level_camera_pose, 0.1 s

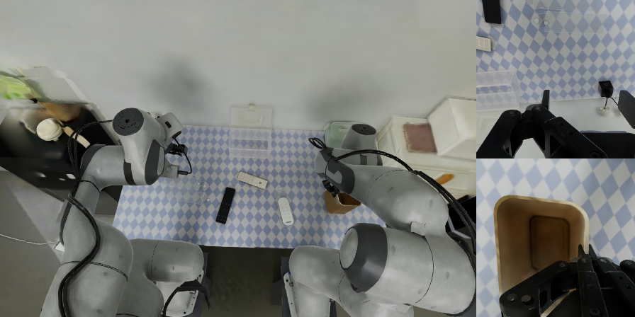R 388 974 376, 2 97 -23, -100 0 -9, 3. L -231 789 458, 2 95 32, -99 -3 14, 75. Camera 1136, 1 88 48, 100 -1 0
R597743344502597477400500491003 L442697365502595532401497514075

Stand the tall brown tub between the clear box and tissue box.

R594741349505597475402500481000 L447705366503597524402498518075
